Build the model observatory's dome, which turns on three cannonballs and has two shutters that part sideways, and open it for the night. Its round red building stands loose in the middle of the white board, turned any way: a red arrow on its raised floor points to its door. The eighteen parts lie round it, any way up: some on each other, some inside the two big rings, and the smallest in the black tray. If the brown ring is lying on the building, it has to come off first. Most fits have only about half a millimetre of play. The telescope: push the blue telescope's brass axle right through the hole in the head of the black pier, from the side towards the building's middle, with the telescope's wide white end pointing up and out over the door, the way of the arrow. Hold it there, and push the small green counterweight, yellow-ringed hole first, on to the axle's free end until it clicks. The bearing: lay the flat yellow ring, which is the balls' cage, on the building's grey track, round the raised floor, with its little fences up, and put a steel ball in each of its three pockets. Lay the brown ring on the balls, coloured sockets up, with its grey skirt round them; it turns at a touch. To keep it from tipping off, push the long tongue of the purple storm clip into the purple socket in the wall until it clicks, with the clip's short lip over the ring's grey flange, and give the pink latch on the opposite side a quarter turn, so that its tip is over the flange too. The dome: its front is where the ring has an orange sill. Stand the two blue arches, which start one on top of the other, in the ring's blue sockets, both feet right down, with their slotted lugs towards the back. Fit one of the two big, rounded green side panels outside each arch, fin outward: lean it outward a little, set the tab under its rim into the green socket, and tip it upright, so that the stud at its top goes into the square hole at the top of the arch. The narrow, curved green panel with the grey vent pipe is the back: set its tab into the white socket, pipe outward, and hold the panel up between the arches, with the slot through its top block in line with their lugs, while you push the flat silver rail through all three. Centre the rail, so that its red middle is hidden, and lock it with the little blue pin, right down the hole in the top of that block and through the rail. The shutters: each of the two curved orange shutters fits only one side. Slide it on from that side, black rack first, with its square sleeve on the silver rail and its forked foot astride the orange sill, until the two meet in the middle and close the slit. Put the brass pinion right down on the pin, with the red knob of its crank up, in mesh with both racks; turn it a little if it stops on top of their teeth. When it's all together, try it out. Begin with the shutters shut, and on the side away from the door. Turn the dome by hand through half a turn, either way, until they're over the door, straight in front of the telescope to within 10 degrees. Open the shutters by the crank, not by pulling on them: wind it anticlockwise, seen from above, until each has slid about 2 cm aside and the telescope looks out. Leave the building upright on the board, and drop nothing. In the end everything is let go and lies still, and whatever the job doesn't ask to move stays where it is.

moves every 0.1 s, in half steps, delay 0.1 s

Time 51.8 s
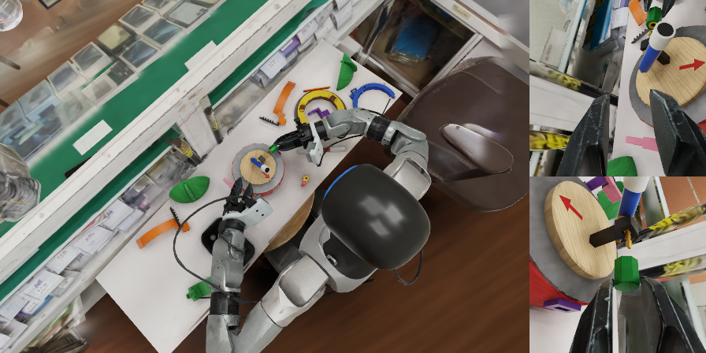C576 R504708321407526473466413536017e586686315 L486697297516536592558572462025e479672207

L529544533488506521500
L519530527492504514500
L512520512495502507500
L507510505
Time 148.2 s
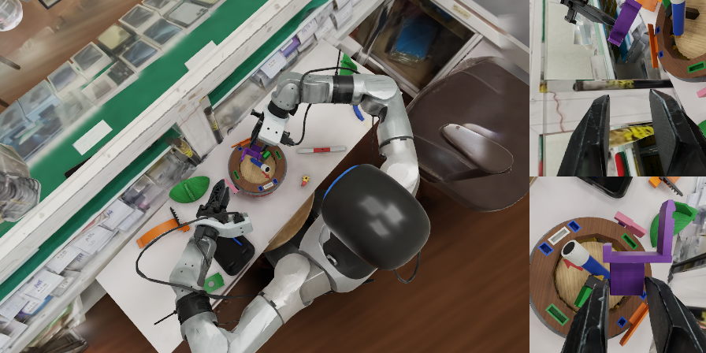C576 R491692313457573447410471533023e558656332 L475683291524534591504593465025e476648211

R477468478503494506490 L516480532503510558500
R487478486e489502498 L513482526501510549500
R491486487e491506498 L513484524502510540500
R494492491 L510486520502508532500
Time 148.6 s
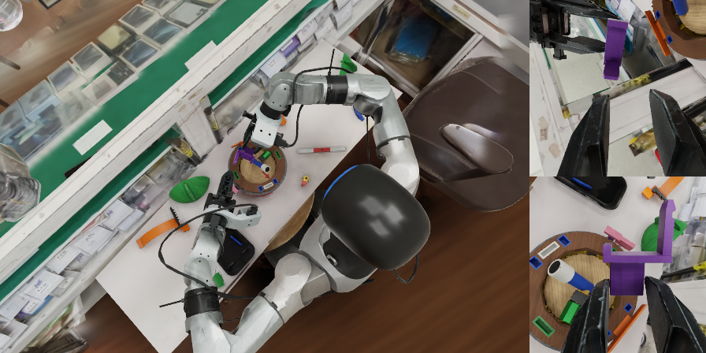C576 R487688310457573447410470531023e554655332 L478680296517541590472589465025e476647211

R497494494 L510488519503506524500
R497494494 L507490513503504514500
R495494495 L503490507503502507500
R497496496 L501490506505502505500
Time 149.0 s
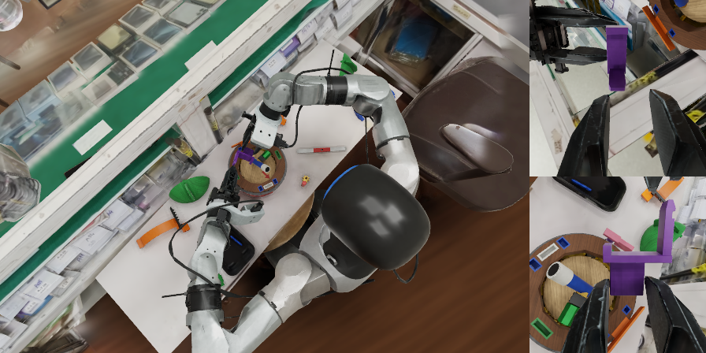C576 R487688310457573447410469531023e554656332 L479680298515543589461585466025e475647212

R497496496 L501490506
R498496498 L501490506
L503490506
L503492506
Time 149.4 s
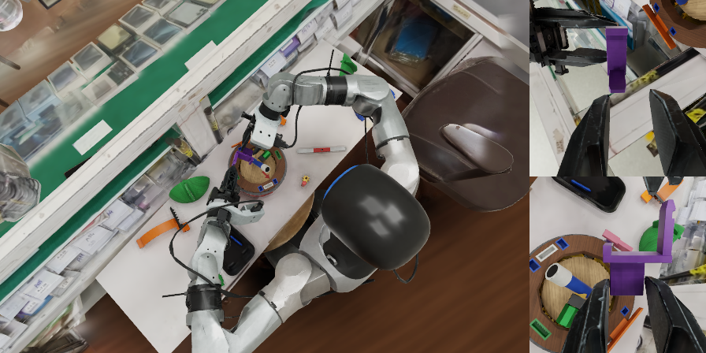C576 R487687310457573447410469530023e554656332 L479680298514542589459585466025e475647212

L503494504
hold
hold
hold
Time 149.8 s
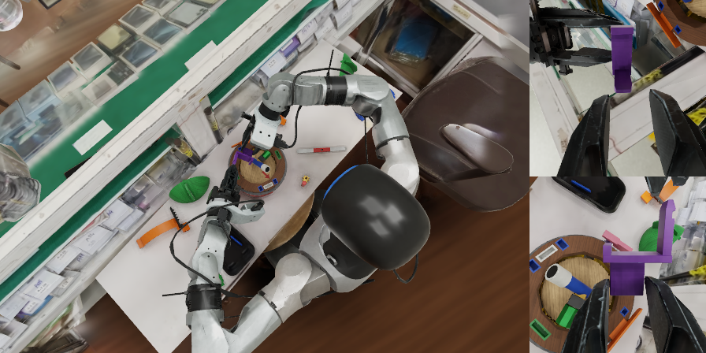C576 R487687310457573447410468530023e553656332 L479679298515541590458585468025e475648212

hold
L503504516500500498500
L507506527
L504508530499498496500
L499504516
L499506515
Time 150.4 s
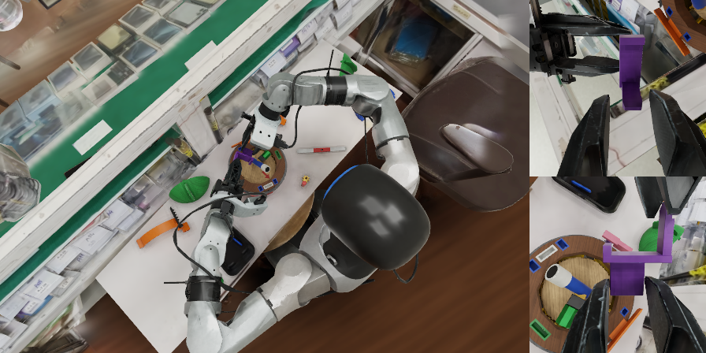C576 R487687310457573447410468530023e553656332 L481679302517541590460586469025e472650215

L497506515
L499508515
L496506509
L495508507
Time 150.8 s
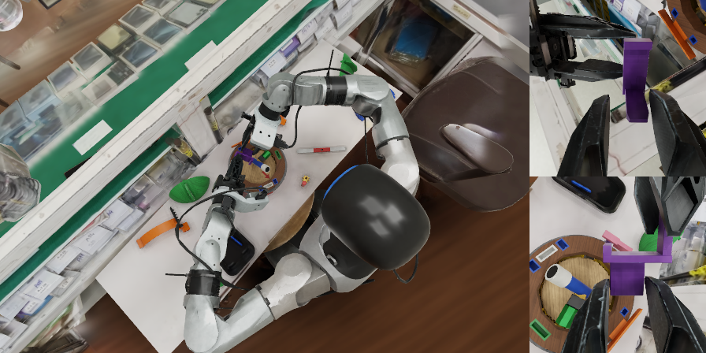C576 R487687310457573447410468529023e553656332 L482680305517540590461587469025e471652217

L498508509
L498510511
L498510511
L497508507
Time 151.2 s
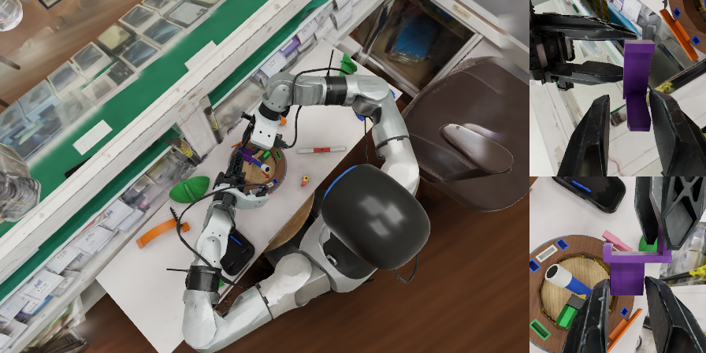C576 R487687310457573447410468529023e553656332 L482681307517540590461587469025e470653219

L496506503
L496504501
L496504501
L498504500
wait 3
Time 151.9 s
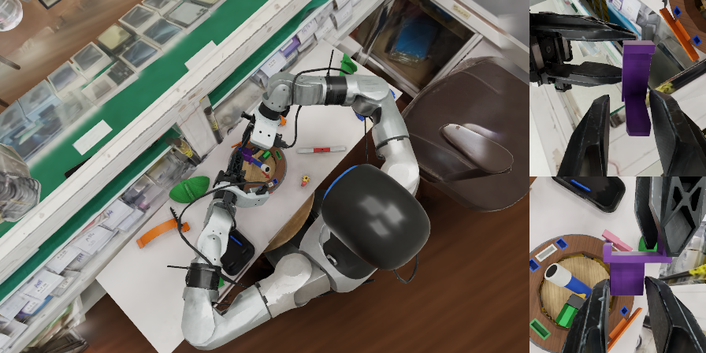C576 R487687310457573447410468530023e553656332 L482681308516540590461586469025e469654220

L498502498498500500475
L500500500500502500475
L502498500500502500484
L502498500500502500485
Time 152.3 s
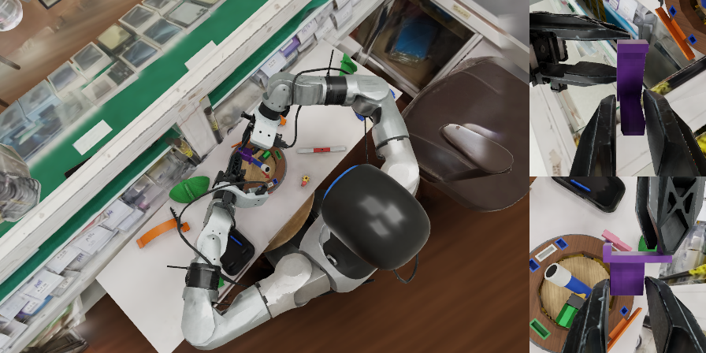C576 R486687310457573447410468530023e553656332 L481682307516542590460586467015e469654220

L502498500500500500487
L502498500500500500487
L502498500500500500487
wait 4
R502500498500500500514
R502502498500500500508
R502502500500500498506
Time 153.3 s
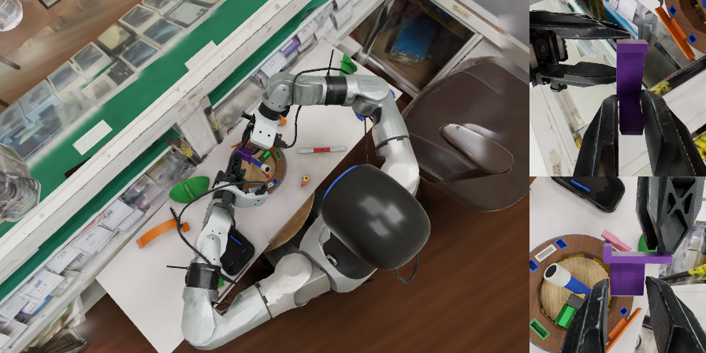C576 R487687309457573446410468529028e553656332 L481682307515542590460586467014e469654220

R499502506
R499502506
hold
hold
